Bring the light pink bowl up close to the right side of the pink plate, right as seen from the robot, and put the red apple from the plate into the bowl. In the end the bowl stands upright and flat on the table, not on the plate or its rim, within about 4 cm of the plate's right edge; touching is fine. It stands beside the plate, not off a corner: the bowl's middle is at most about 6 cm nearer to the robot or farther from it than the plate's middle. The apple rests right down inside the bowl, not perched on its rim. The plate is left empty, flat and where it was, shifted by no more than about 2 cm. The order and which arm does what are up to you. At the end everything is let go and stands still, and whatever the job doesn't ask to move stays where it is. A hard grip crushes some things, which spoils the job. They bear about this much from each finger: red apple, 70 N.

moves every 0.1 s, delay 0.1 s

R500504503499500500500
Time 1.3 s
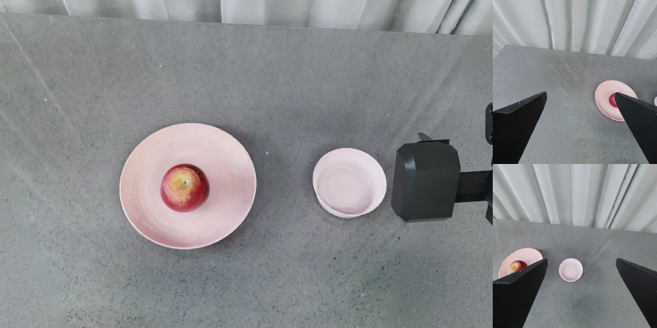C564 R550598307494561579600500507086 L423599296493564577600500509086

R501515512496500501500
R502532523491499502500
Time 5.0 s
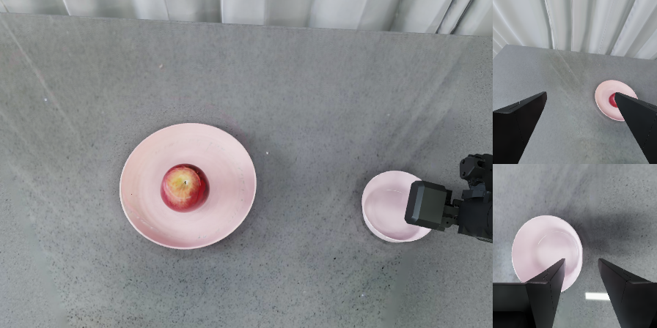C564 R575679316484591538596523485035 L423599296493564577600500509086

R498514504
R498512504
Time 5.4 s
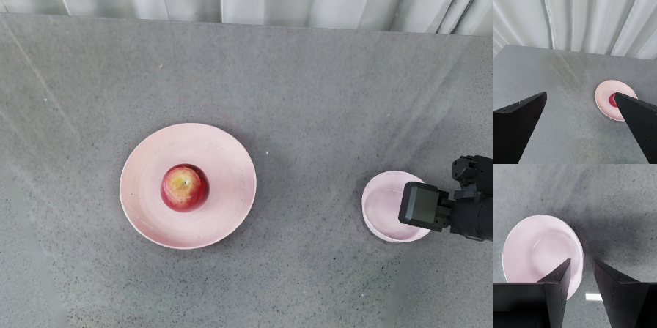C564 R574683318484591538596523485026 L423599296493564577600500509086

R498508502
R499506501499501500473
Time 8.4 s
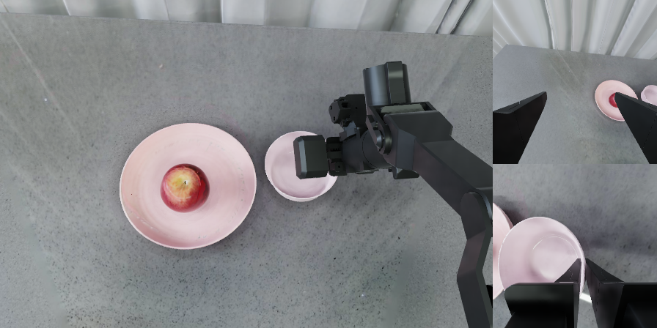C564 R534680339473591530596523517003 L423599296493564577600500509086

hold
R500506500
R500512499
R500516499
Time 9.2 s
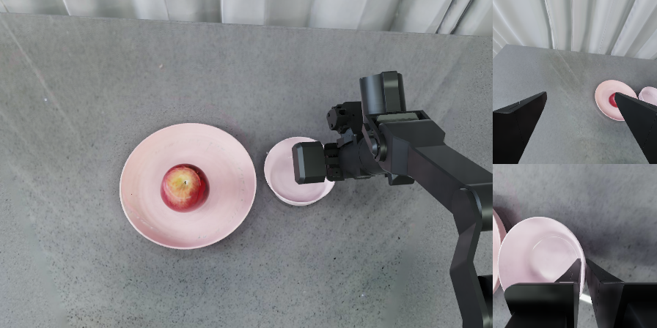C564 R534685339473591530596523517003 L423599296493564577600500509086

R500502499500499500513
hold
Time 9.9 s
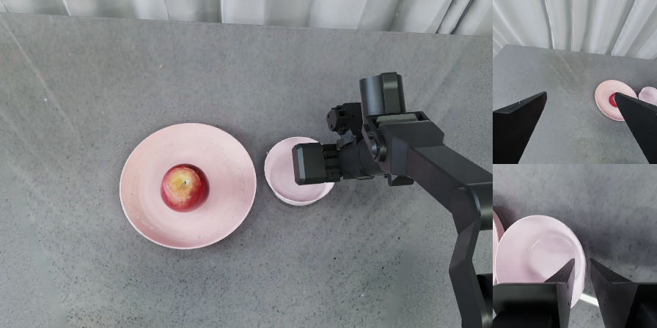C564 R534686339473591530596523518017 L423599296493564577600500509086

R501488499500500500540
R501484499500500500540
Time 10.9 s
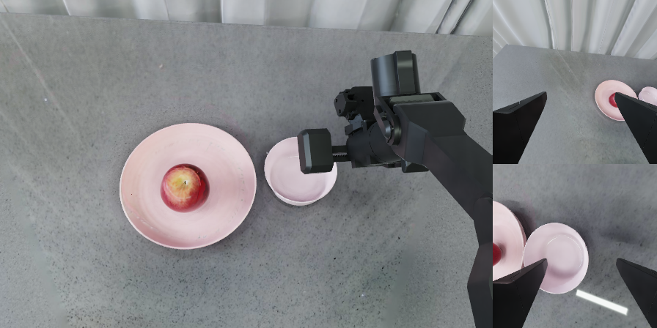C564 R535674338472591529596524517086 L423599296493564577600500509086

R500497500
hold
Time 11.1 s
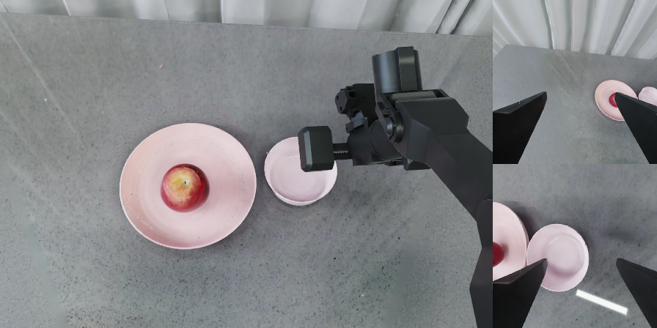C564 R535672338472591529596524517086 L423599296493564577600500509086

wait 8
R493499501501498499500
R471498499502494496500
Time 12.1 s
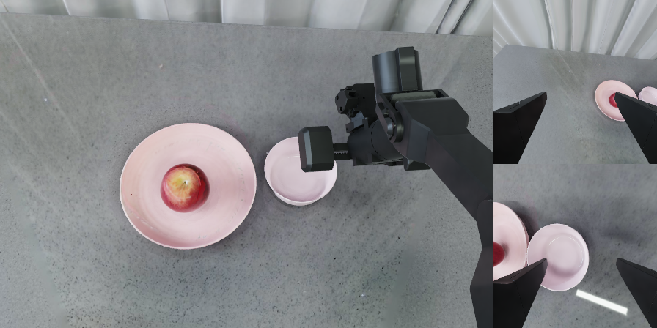C564 R534672338472591529596524518086 L423599296493564577600500509086

R444497495503488493500
R421495490505482492500
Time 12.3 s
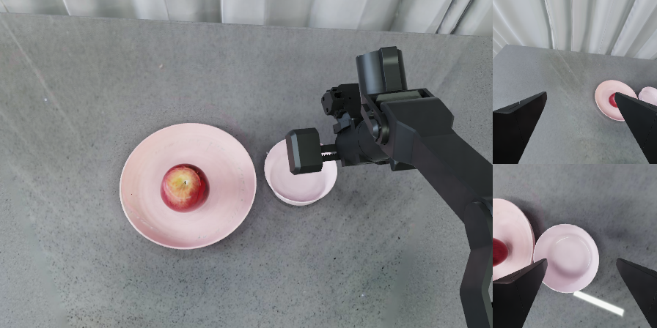C564 R527672338473592529595520524086 L423599296493564577600500509086

R410494482507479491500
R408492474508479491500
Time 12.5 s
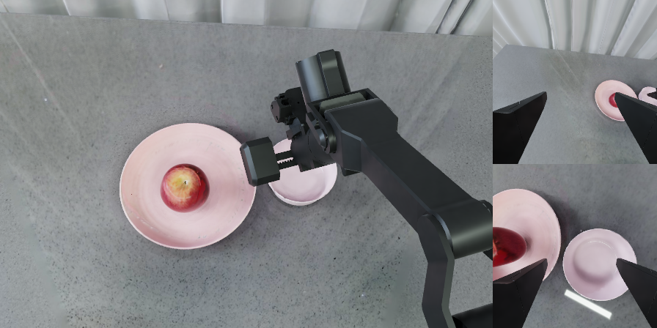C564 R510670335474592530592514537086 L423599296493564577600500509086

R415492470508481493500
R432493471507485495500
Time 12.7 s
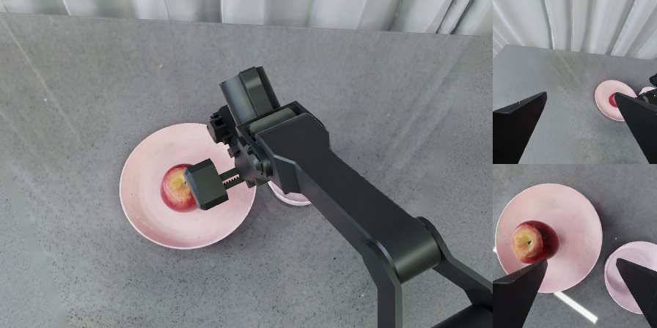C564 R492669329475592531586506551086 L423599296493564577600500509086

R459496480505491497500
R484499492502497498500
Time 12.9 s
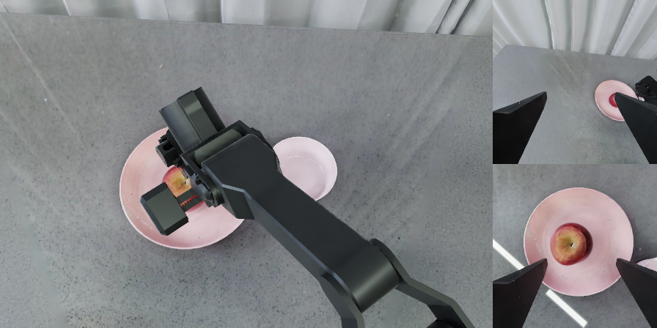C564 R480667323474591533580501560086 L423599296493564577600500509086

hold
R502501501
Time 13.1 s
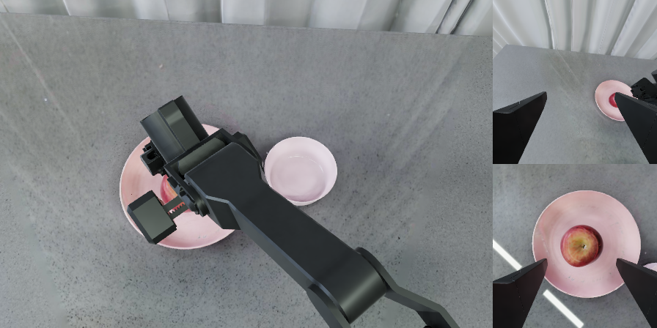C564 R477667322475591534579499561086 L423599296493564577600500509086

hold
hold
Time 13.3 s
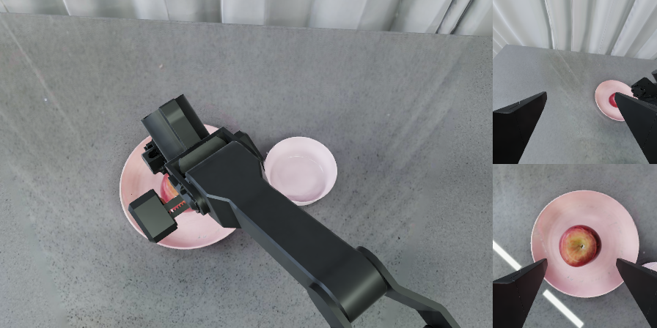C564 R478667322475591534580499560086 L423599296493564577600500509086

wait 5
R498506502
R496510505
R495514505
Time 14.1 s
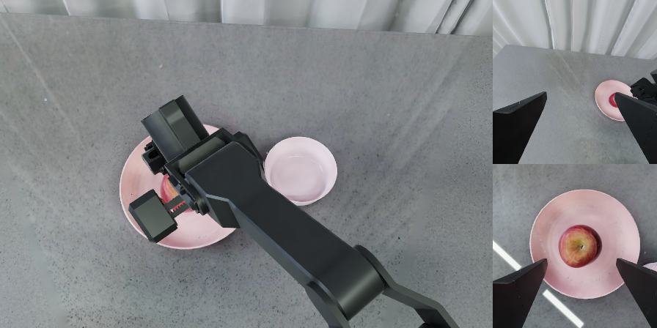C564 R477669323475591534580499560086 L423599296493564577600500509086

R496511504
R496510504
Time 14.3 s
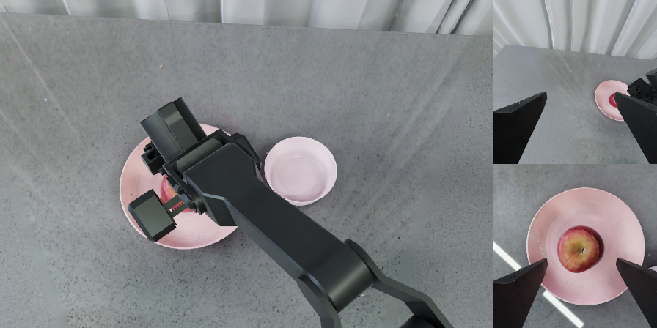C564 R477671324476591534580499560086 L423599296493564577600500509086

R497511505
R496514506
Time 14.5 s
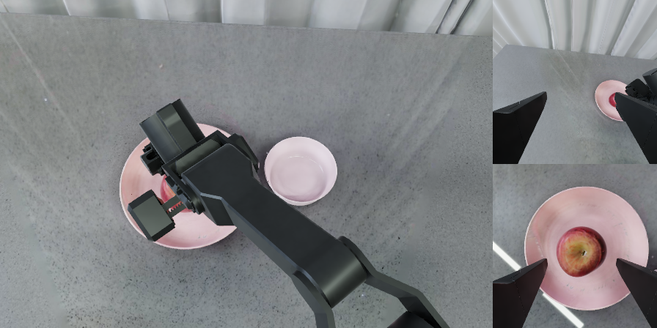C564 R476673325476591534580499560086 L423599296493564577600500509086

R496514506
R496513505
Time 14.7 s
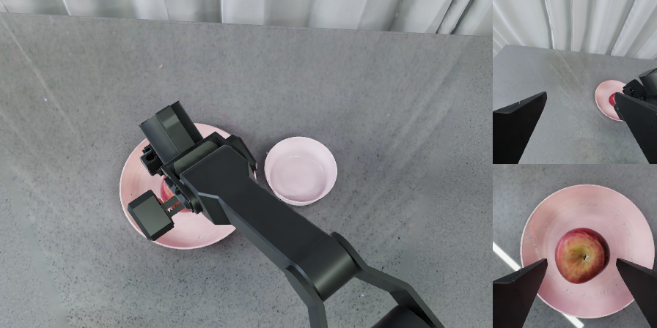C564 R475676326476591533580499560086 L423599296493564577600500509086

R497514505
R495512506
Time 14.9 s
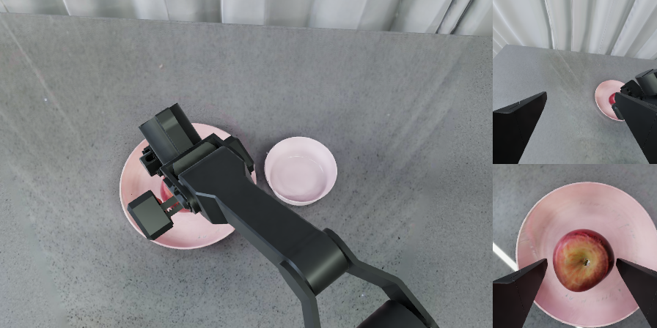C564 R474679327476591533580499560086 L423599296493564577600500509086

R496511504
R498507504
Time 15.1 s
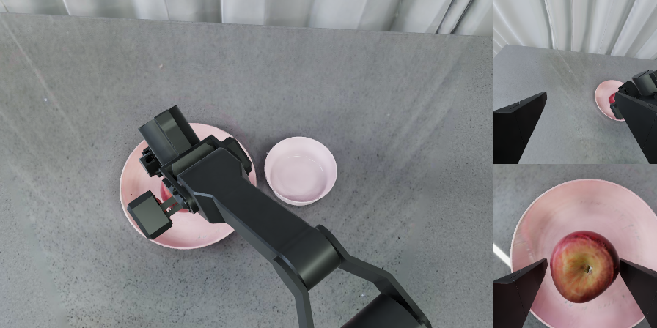C564 R474682328476591533580499560086 L423599296493564577600500509086

R499504502500500500492
R499502501500500500492
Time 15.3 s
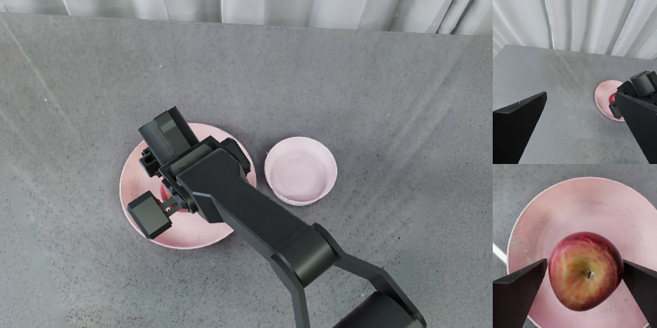C564 R473683328476591533580499560083 L423599296493564577600500509086

R500500500500500500485
R499499500500500500492
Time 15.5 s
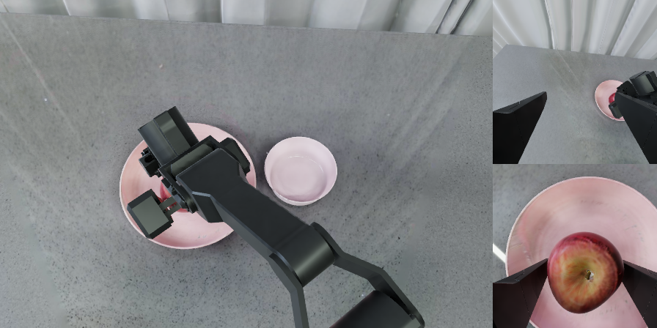C564 R473683328476591534580499560079 L423599296493564577600500509086

R499493500500500500485
R500488500500500500485
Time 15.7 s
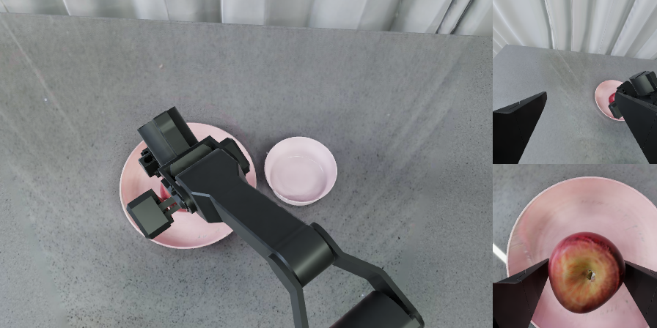C564 R473683328476591533580499560077 L423599296493564577600500509086

R500484500500500500492
R499482500501500501492
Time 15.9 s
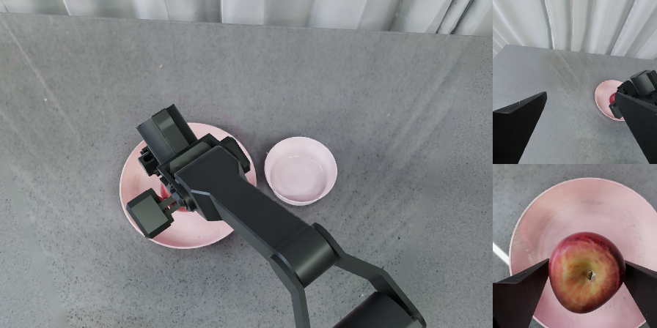C564 R473681328476591533580499560077 L423599296493564577600500509086

R500486500500500501492
R500485501
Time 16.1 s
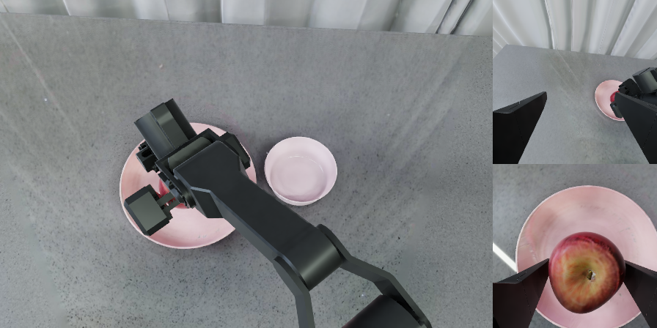C564 R473678328476591533580499560077 L423599296493564577600500509086

R500485500
R500483500
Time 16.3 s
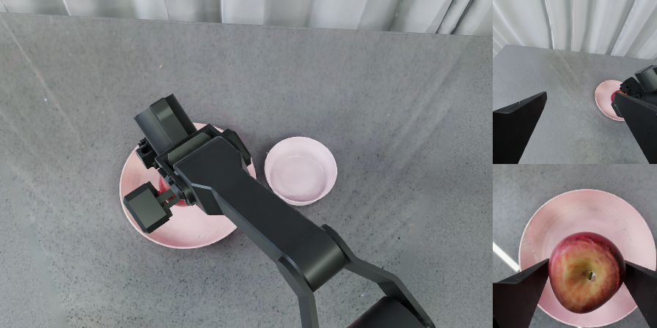C564 R474675328476591533580499560077 L423599296493564577600500509086

R499483500
R499485500
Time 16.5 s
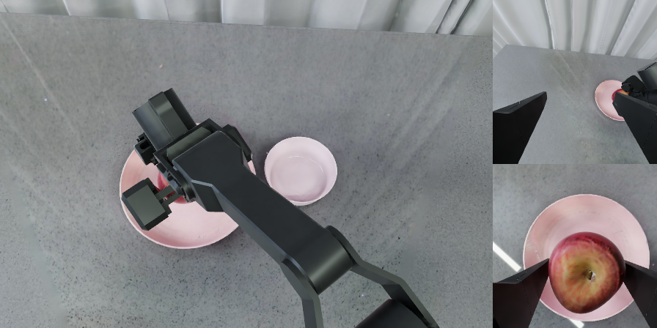C564 R474672328476591533580499560077 L423599296493564577600500509086

R499491500
R499496500
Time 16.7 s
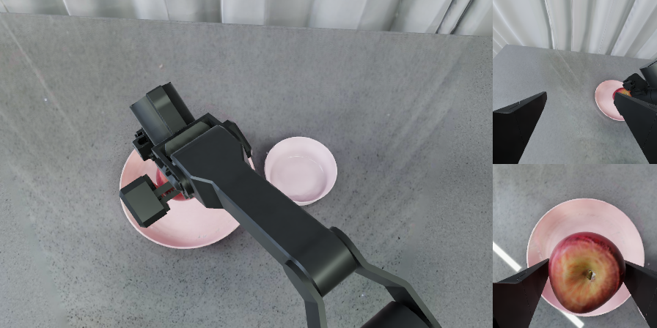C564 R474670328476591533580499560077 L423599296493564577600500509086

hold
hold
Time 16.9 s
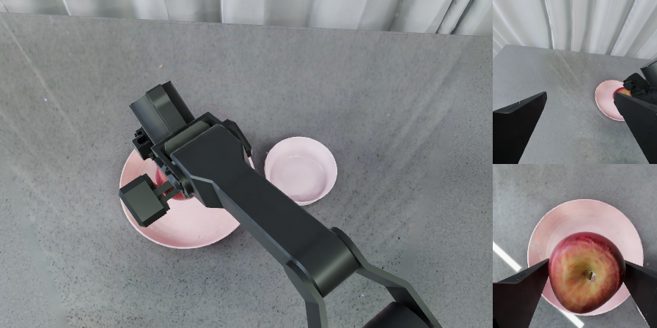C564 R473669328476591533580499560077 L423599296493564577600500509086

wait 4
R514499506501503500490
R550500517500511500490
R591501525500519500490
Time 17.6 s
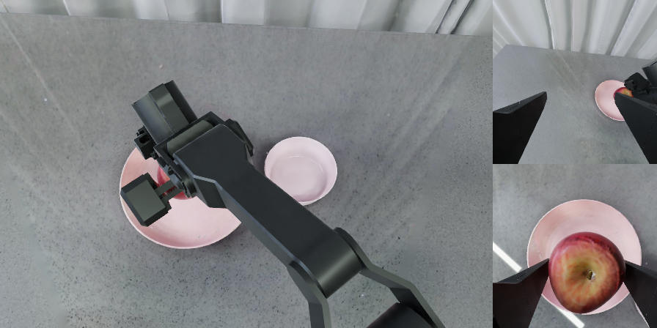C564 R477669329476591534581500558077 L423599296493564577600500509086

R613502521500524500490
R606502511500522499490
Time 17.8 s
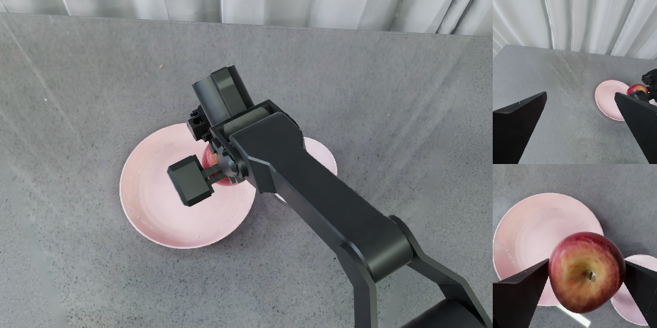C564 R497669335481591537589500545077 L423599296493564577600500509086

R571501501500515500490
R529501499500506500490
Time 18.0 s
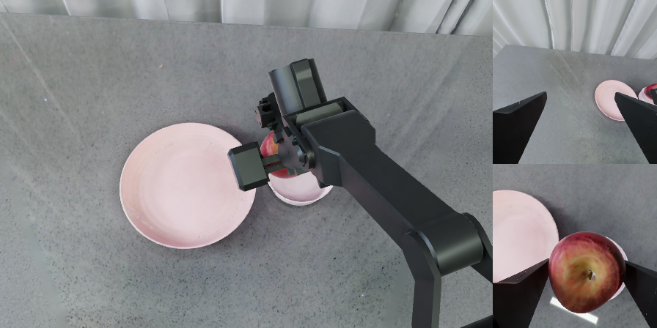C564 R517669337488591540595499531077 L423599296493564577600500509086

R505501499
hold
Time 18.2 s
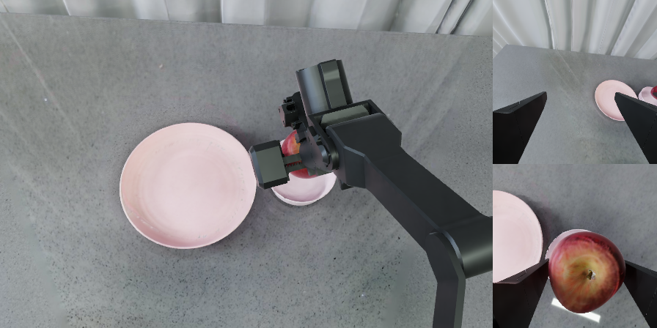C564 R521669337489591540596499528077 L423599296493564577600500509086

hold
hold
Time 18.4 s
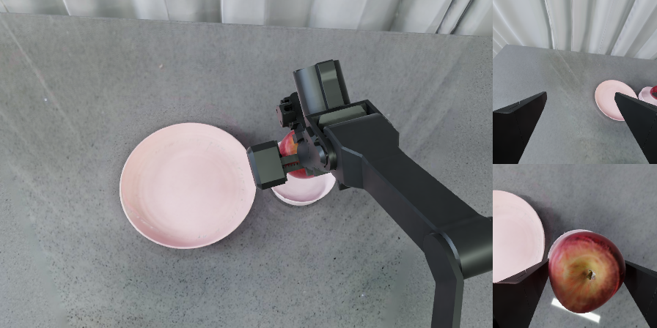C564 R521669337488591540596499529077 L423599296493564577600500509086

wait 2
R501507500
R500512500
R501515500
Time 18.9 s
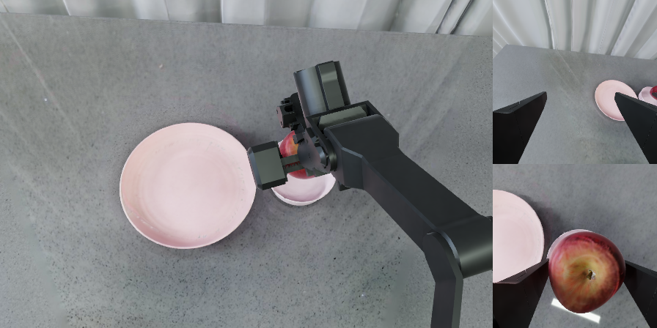C564 R521670337488591540596499529077 L423599296493564577600500509086

R500510499
R499510500
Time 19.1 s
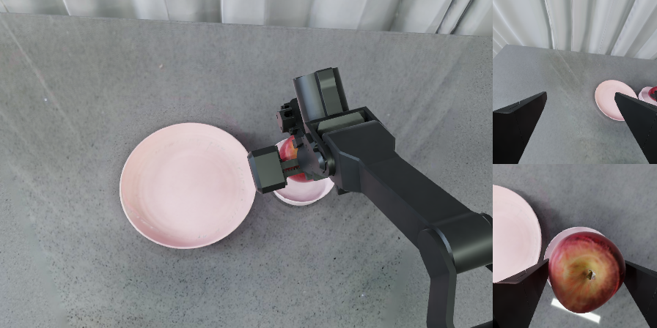C564 R521673337489591540596499529077 L423599296493564577600500509086

R500512500
R500516499
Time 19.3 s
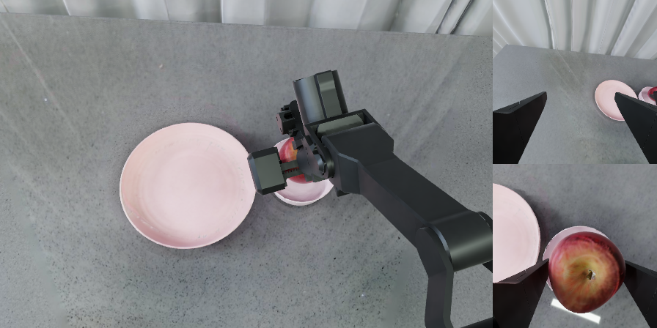C564 R521675337489591540596499529077 L423599296493564577600500509086

R501514500
R500513500
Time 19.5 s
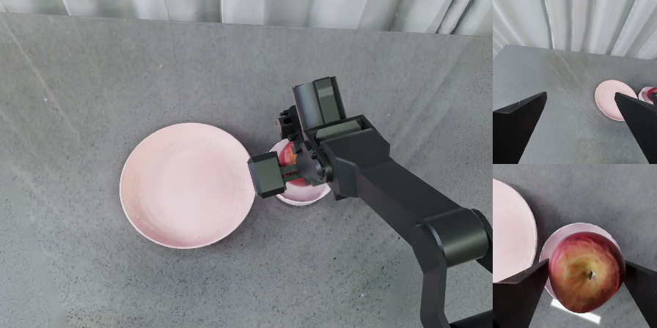C564 R521678337489591540596499529077 L423599296493564577600500509086

R499511500
R499510500
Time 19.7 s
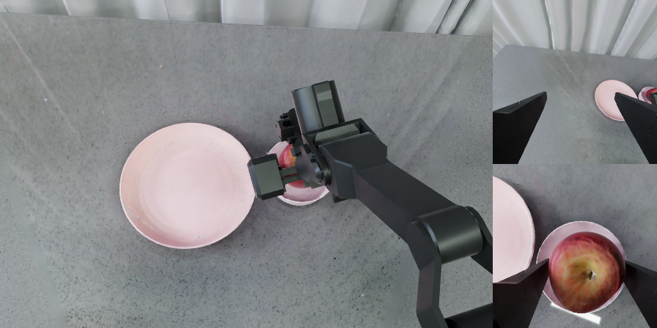C564 R521680337489591540596499529077 L423599296493564577600500509086

R499507500
R500506500
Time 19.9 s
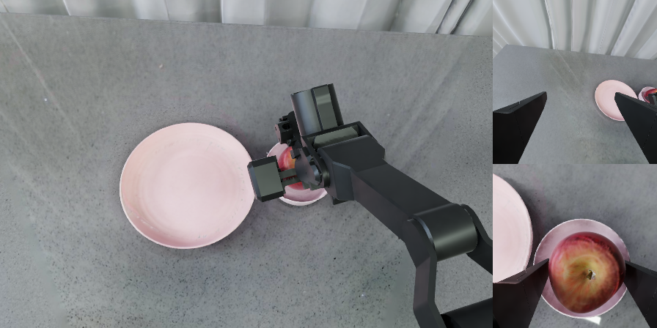C564 R521682337489591540596499529077 L423599296493564577600500509086

R500507499
R500505499500500500514
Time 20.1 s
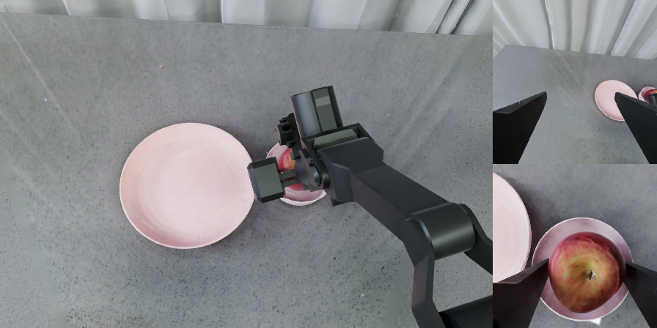C564 R521683337489591540596499529077 L423599296493564577600500509086

R500503499500500500510
R500501500500500500507
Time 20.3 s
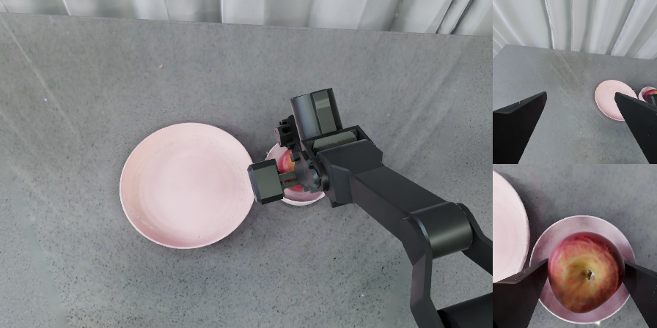C564 R521683337488591541596499529082 L423599296493564577600500509086

hold
R500494500
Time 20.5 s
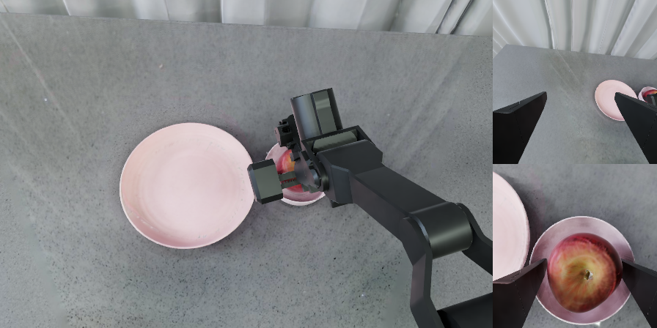C564 R521683337488591541596499529086 L423599296493564577600500509086

R500488499
R500485500
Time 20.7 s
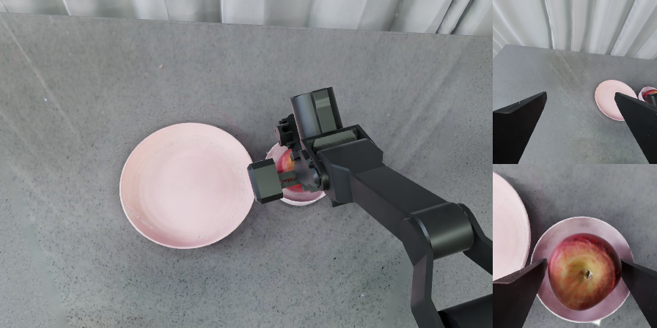C564 R521682337488591541596499529086 L423599296493564577600500509086

R499486500
R500493499
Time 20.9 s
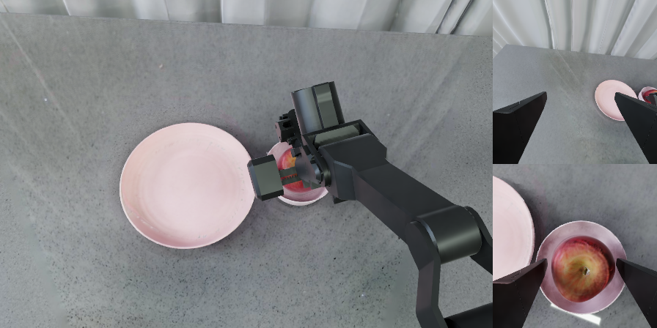C564 R521679337488591541596499529086 L423599296493564577600500509086

R500498499
hold
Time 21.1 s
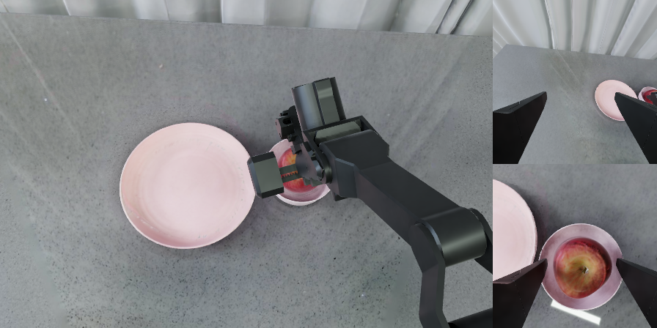C564 R521678337488591541596499529086 L423599296493564577600500509086

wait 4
R501491498
R503467492
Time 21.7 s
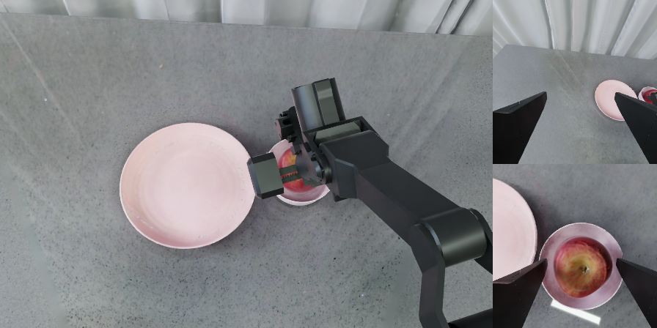C564 R521677337488591541596499529086 L423599296493564577600500509086

R505440484
R507426476
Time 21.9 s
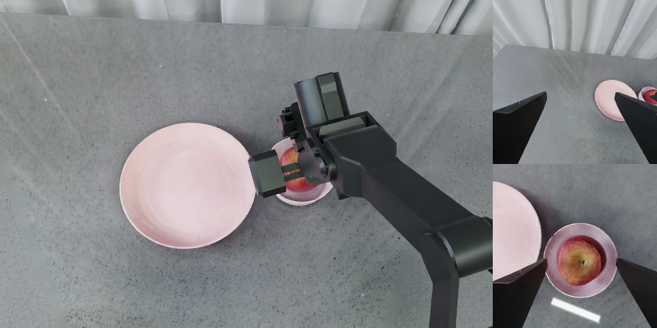C564 R522669335488591540596499529086 L423599296493564577600500509086

R508433471
R505455478
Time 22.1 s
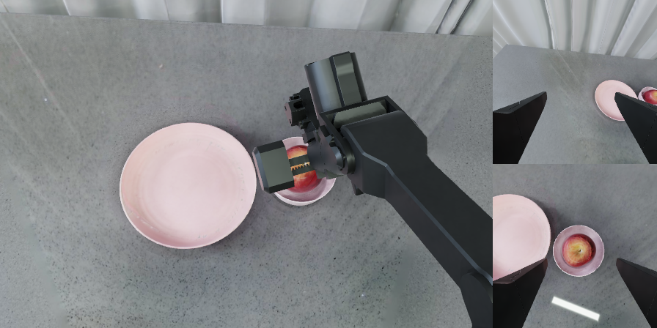C564 R523654330488591541596499529086 L423599296493564577600500509086

R503482490
R501495498
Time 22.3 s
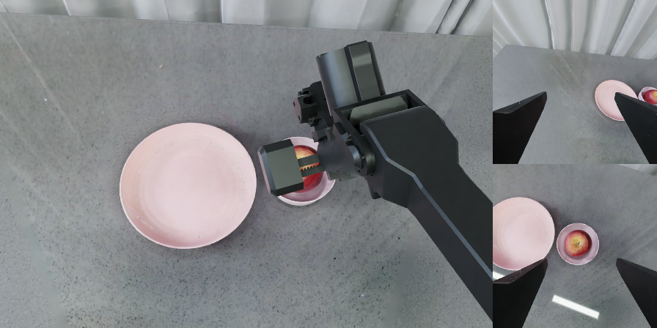C564 R524647326488591541596499529086 L423599296493564577600500509086

hold
hold
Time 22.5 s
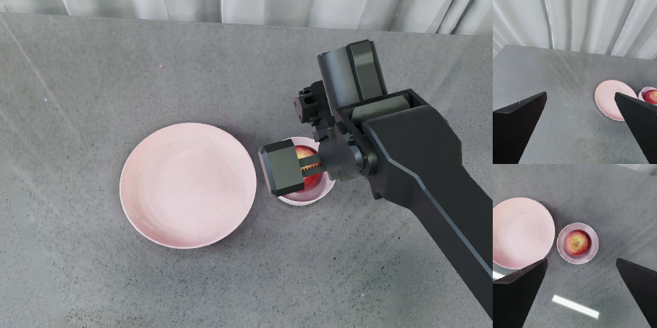C564 R524646326488591541596499529086 L423599296493564577600500509086

hold
hold
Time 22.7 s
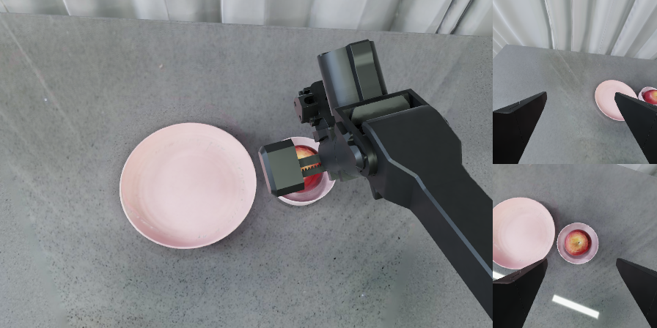C564 R524646326488591541596499529086 L423599296493564577600500509086

hold
hold
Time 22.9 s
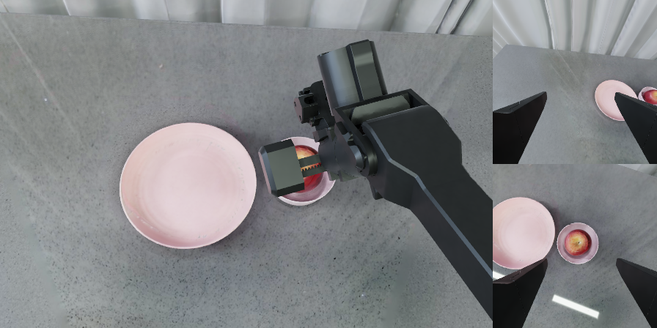C564 R524646326488591541596499529086 L423599296493564577600500509086

hold
hold
